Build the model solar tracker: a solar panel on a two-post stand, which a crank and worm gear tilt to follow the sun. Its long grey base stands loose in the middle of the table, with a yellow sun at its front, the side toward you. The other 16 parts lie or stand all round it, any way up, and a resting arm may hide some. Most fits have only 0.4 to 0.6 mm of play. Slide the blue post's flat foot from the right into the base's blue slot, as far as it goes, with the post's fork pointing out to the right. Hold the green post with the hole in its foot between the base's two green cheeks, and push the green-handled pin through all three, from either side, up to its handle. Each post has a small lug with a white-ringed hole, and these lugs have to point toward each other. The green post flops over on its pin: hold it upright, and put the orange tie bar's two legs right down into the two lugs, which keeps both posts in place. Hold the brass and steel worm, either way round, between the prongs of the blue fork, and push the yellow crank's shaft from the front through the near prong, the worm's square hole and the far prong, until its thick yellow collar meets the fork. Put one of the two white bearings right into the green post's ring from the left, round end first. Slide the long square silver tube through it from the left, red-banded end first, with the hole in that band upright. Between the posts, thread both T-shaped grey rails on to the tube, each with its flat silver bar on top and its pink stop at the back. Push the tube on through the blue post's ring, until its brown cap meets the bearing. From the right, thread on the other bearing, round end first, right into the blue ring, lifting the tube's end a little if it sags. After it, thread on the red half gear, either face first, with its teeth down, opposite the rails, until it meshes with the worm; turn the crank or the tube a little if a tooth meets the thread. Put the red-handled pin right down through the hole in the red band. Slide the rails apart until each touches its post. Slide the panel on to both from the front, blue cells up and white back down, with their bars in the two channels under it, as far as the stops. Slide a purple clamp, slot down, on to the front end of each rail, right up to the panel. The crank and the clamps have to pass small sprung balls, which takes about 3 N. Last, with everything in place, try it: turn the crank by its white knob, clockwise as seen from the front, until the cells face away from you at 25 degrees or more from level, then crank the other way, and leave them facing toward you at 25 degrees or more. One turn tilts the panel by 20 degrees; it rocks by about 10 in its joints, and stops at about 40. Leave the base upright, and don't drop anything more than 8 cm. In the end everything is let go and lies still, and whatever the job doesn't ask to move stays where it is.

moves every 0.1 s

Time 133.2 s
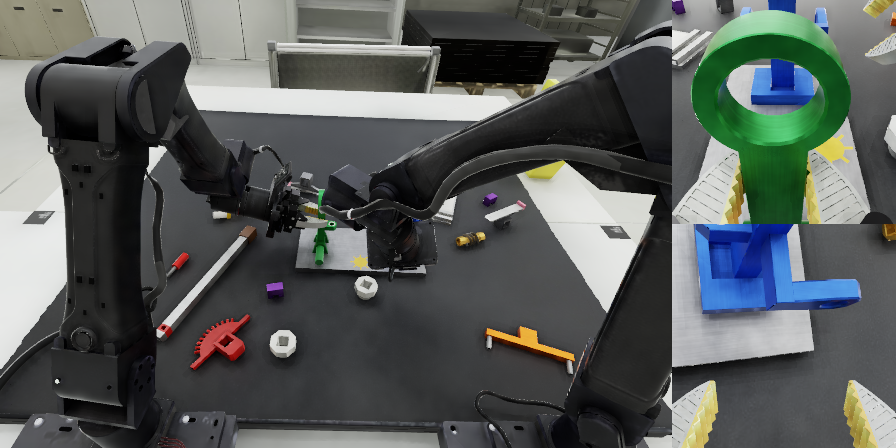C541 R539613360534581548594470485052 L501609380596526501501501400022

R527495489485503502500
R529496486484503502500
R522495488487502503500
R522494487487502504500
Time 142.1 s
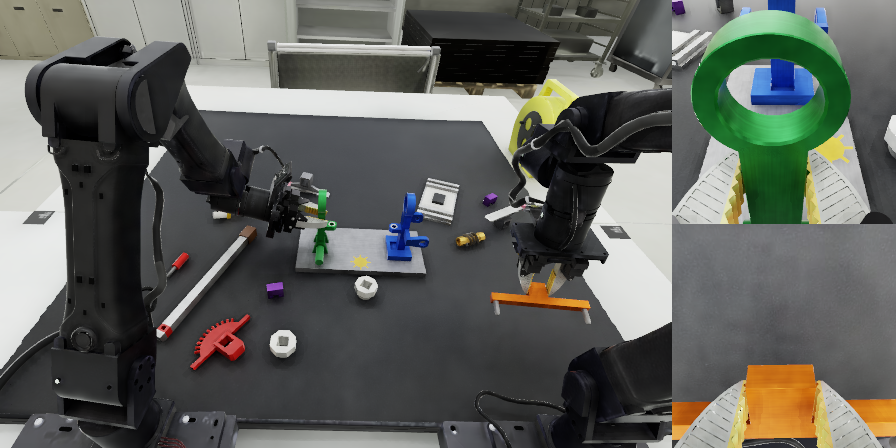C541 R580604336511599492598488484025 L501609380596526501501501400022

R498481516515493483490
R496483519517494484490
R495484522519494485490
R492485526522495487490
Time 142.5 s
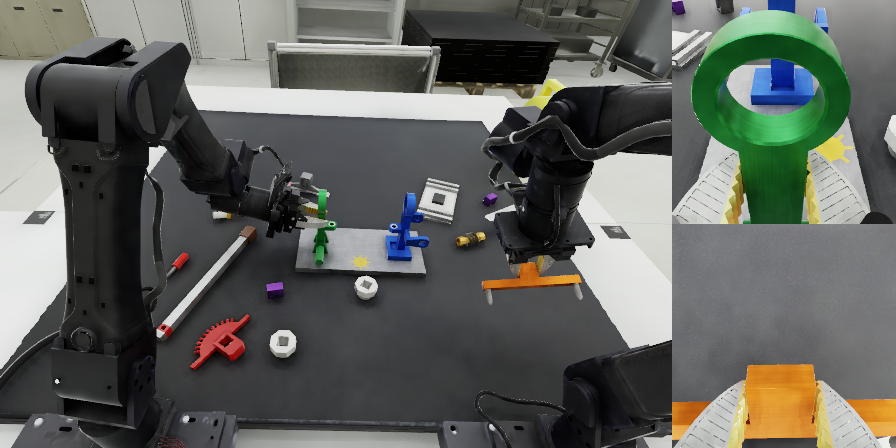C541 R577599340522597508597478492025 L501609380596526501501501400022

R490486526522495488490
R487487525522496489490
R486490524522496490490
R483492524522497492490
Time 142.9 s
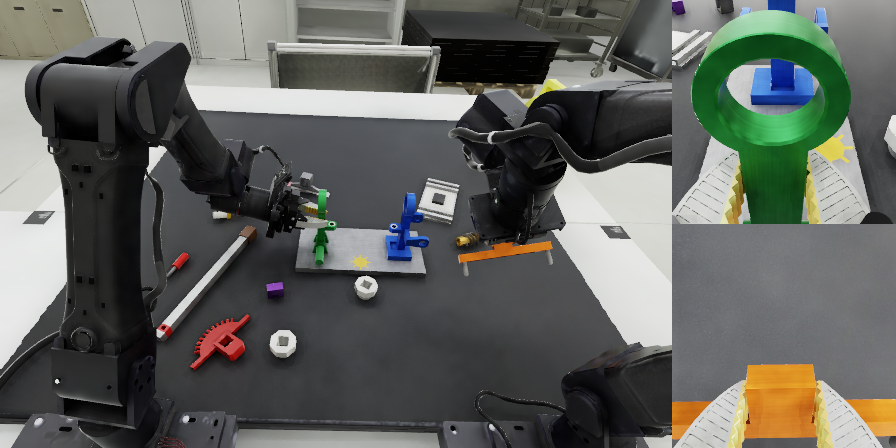C541 R567593351526588540596473497025 L501609380596526501501501400022

R482493522522497493490
R479495521522498495490
R478496520522499496490
R488499513515501496490
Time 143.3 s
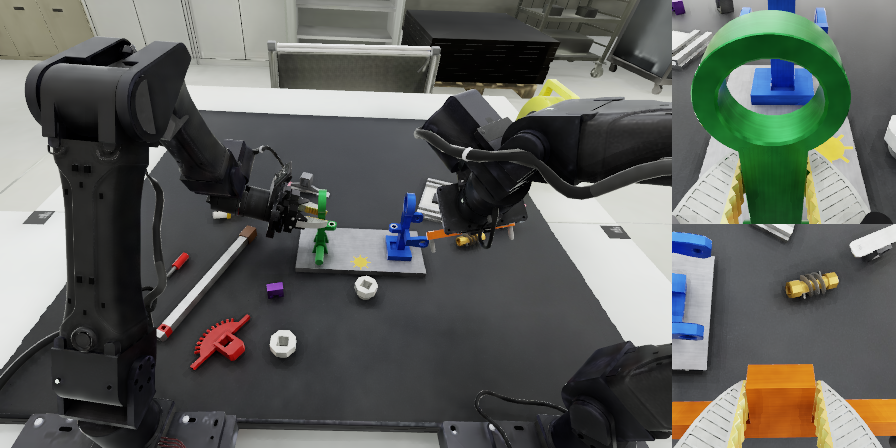C541 R556589359521575562596474499025 L501609380596526501501501400022

R487501512514502497490
R481503514516501498490
R483505511513501498490
R484507509513502498490
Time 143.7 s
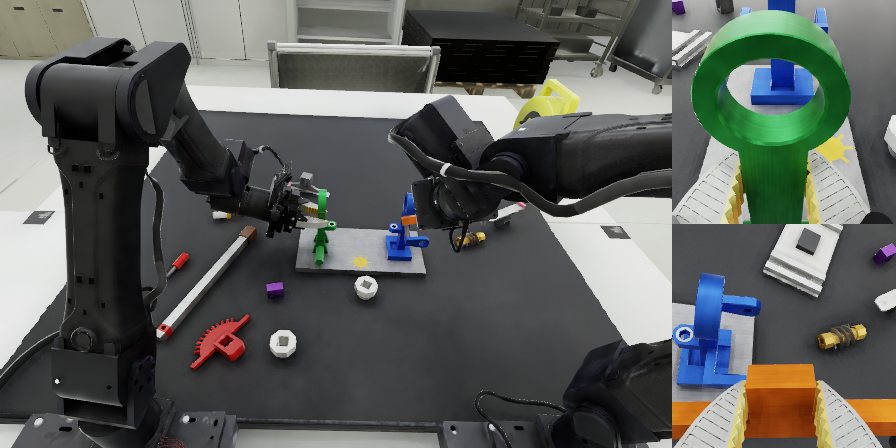C541 R547586363517565574597477499025 L501609380596526501501501400022

R479506510516502500490
R481507508513502500490
R482510505513502500490
R478510507515502502490
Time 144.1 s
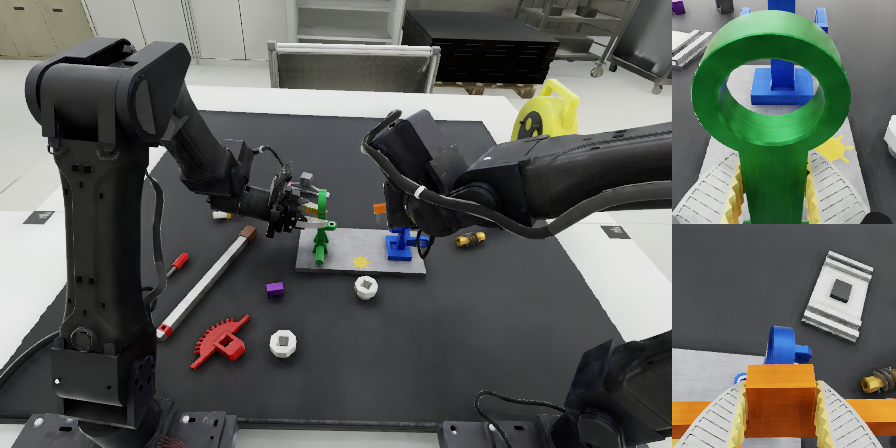C541 R534584368509550586599485499025 L501609380596526501501501400022

R482511504512502501490
R483517502512503501490
R480517503514503503490
R486519501511503501490
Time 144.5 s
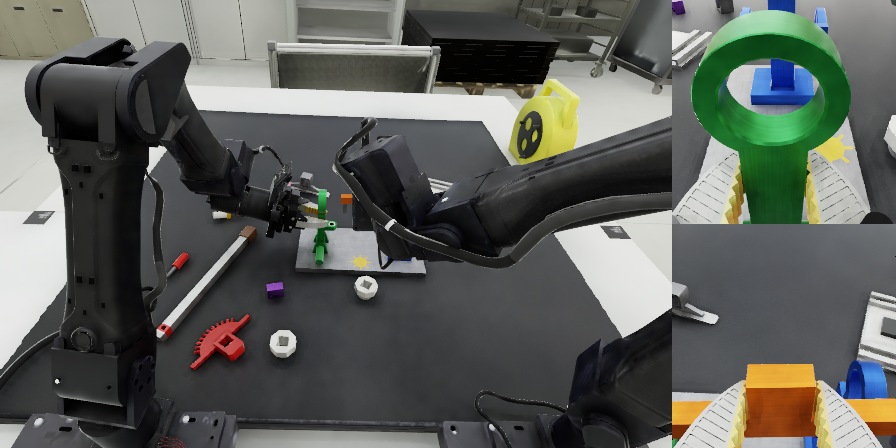C541 R522585370502536593600496499025 L501609380596526501501501400022

R493526500508504499490
R497525502507504500490
R498526502506504499490
R504527503504504497490
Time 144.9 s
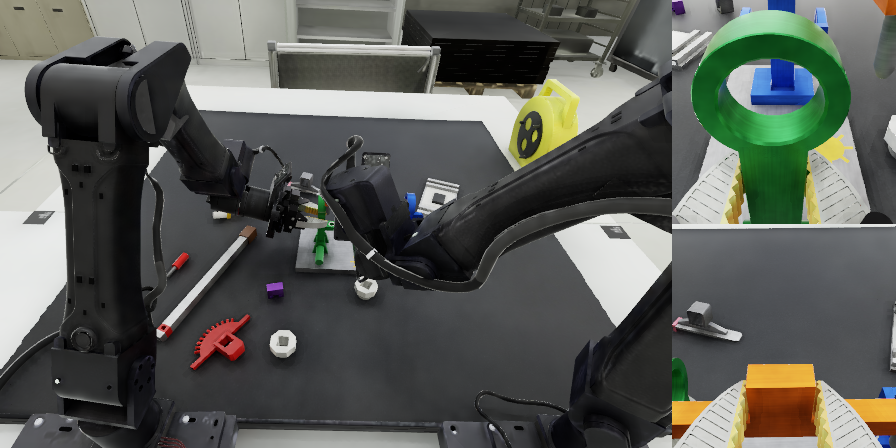C541 R516589372500526596600503499025 L501609380596526501501501400022

R507525503502504496490
R510524503501503495490
R511521503501503496490
R512520504500503495490
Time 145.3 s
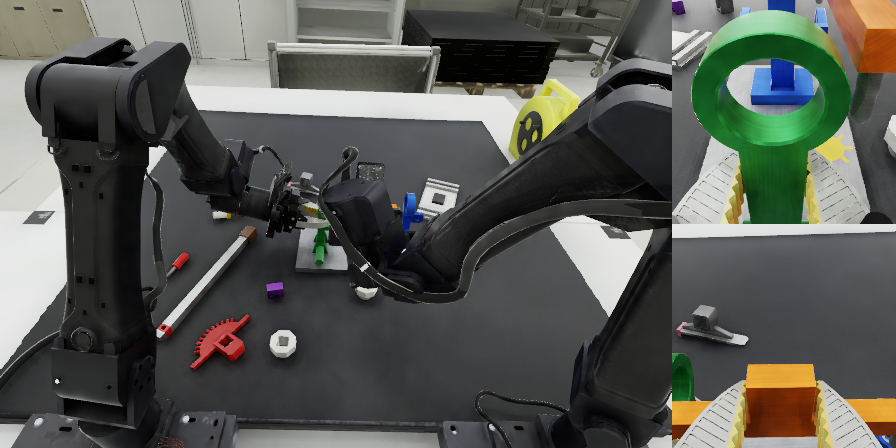C541 R515592373500523597600504499025 L501609380596526501501501400022

R513521504499503495490
R513521505499503496490
R514520505499504496490
R515519504498504496490
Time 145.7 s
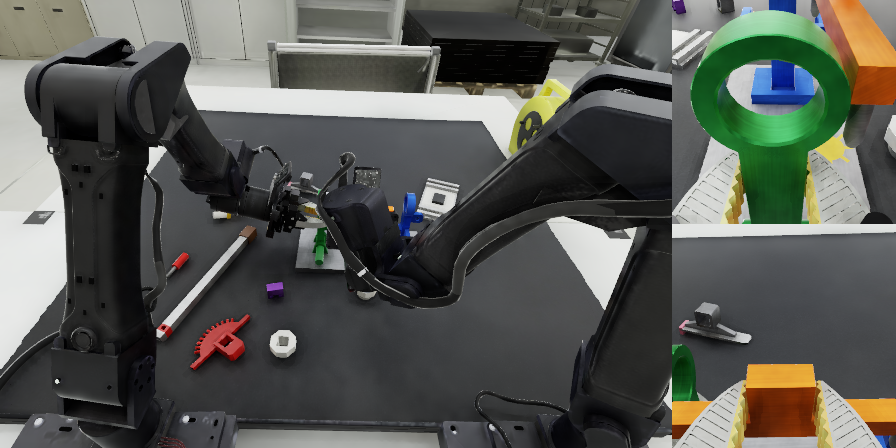C541 R514594374499522597600504500025 L501609380596526501501501400022

R516517504498504495490
R516513504499504496490
R516513504499504496490
R516513504499504497490
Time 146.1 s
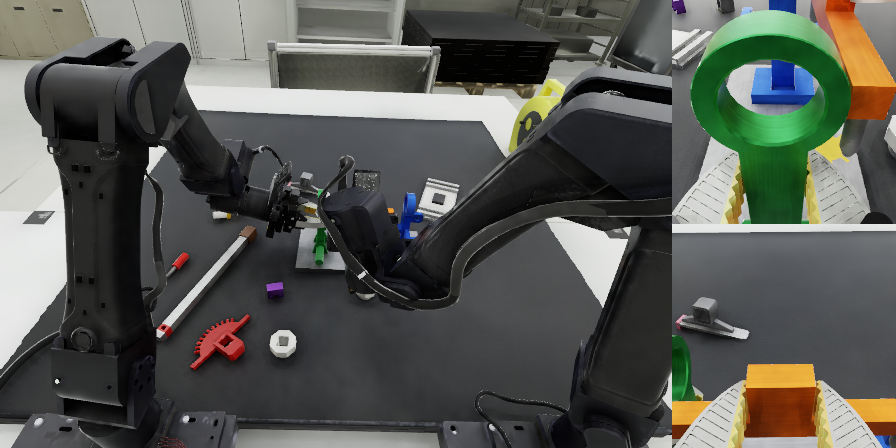C541 R514595374499523597600503500025 L501609380596526501501501400022

R515511503499504497490
R512507503500504498490
R508502502500503499490
R502498500
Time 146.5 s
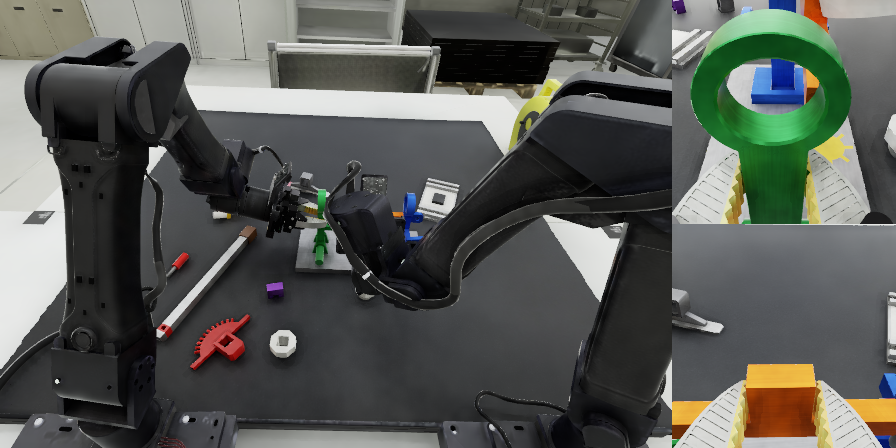C541 R519598375505524597600500495025 L501609380596526502501501400022

R496498497
R495499497
R495499497
R496499498
R497499498
R497498498
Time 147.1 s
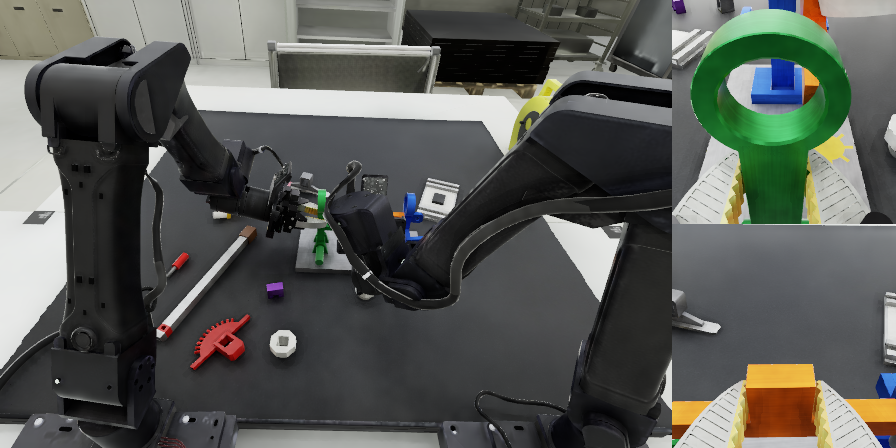C541 R519598375505524597600499495025 L501609380596526501501501400022

R497498499
R497498499
R497498499
R497498499
R498498500
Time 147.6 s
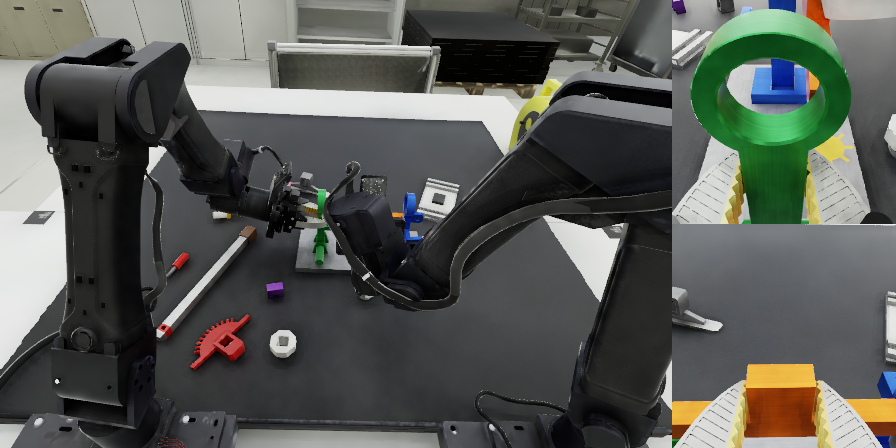C541 R519598375505524597600499495025 L501609380596526501501501400022

R499498500
hold
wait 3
R500500502
R500501505
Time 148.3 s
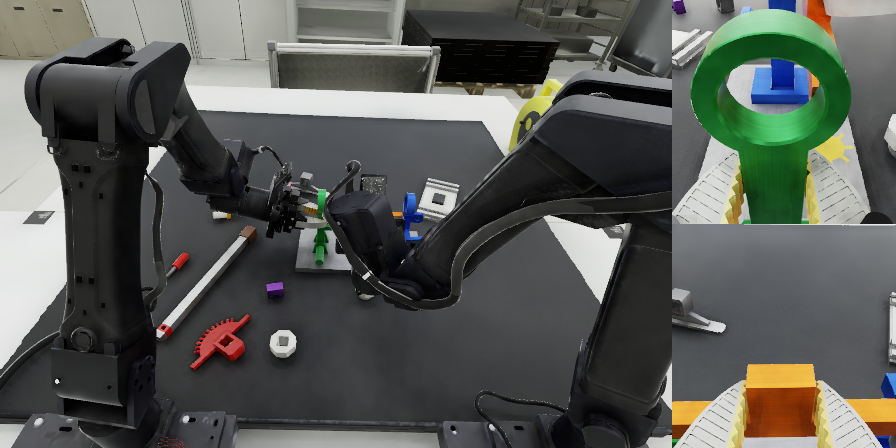C541 R518598375504524597600500496025 L501609380596526501501501400022

R500501507
R501501508
R500501509500500501490
R501501511
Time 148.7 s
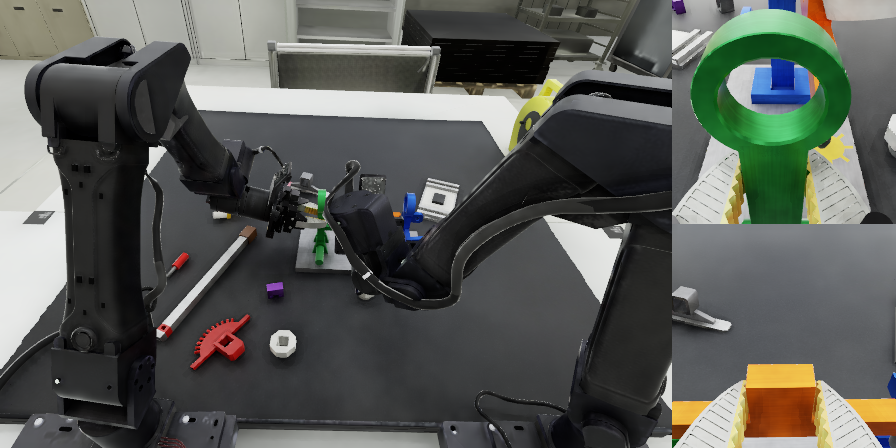C541 R518598375502525597600501498025 L501609380596526501501501400022

R502501511
R501501509
R501501508
R501501508
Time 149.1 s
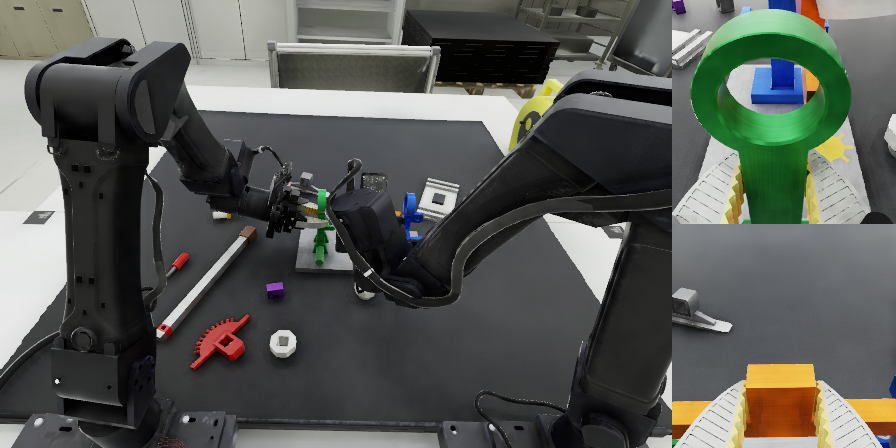C541 R518598376501525597600502498025 L501609380596526501501501400022

R501501508
R501501508
R500501506
R499501504
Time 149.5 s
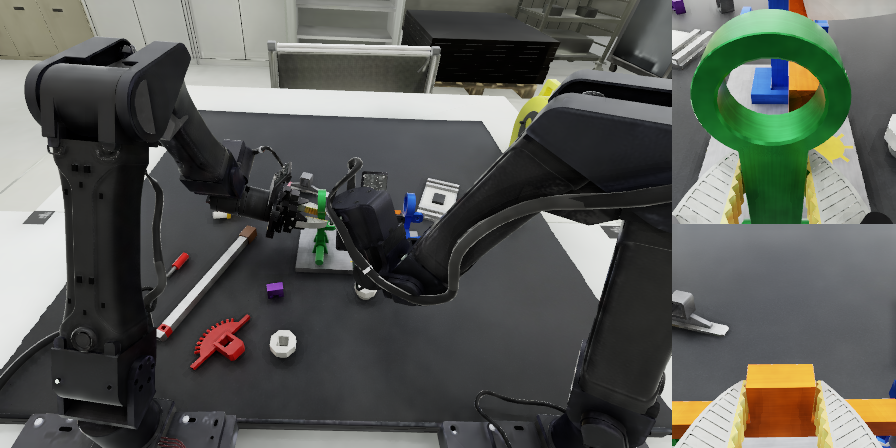C541 R518598377502525597600502497025 L501609380596526501501501400022

R499500502
hold
hold
hold
R500501502
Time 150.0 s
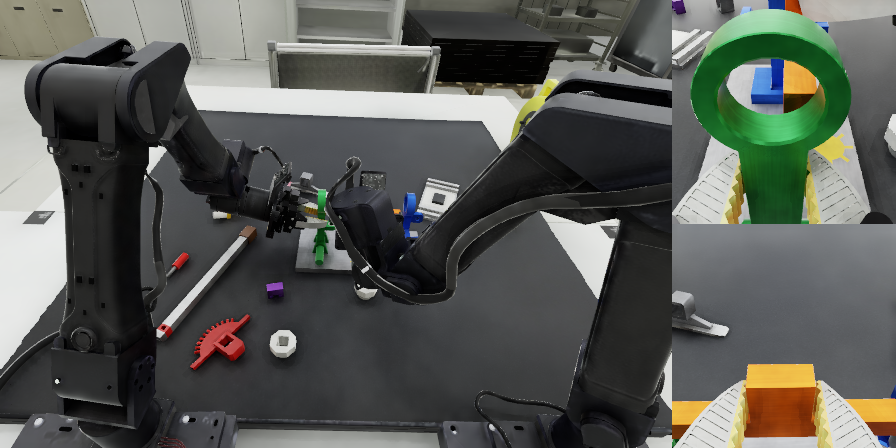C541 R518598378503524597600501497025 L501609380596526501501501400022

R500502504
R501503504
R501503504499501500490
R501504504
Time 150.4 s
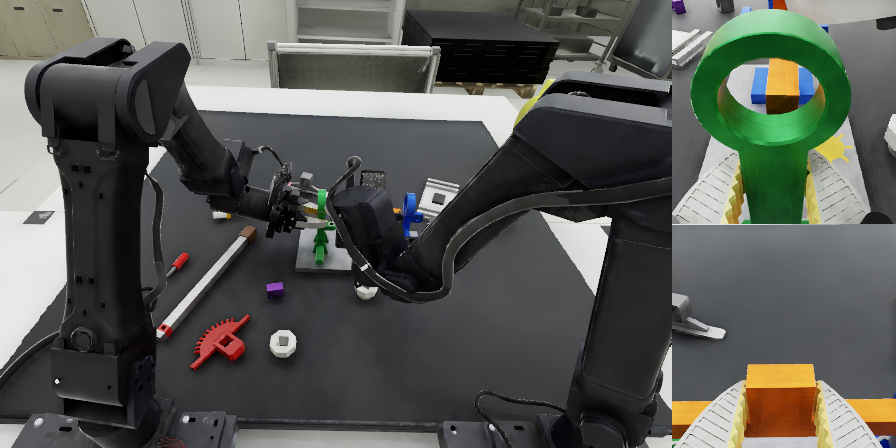C541 R518599379504524597600502496025 L501609380596526501501501400022

R500504504
R501505502
R500503500
hold
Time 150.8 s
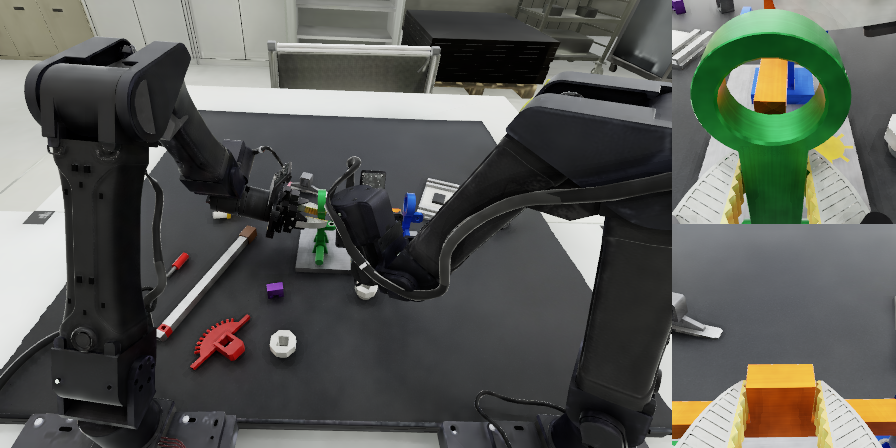C541 R519600380504525597600501495025 L501609380596526501501501400022

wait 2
R499501500
R499503500
R499504500
R499505499
R499504499
R499503499
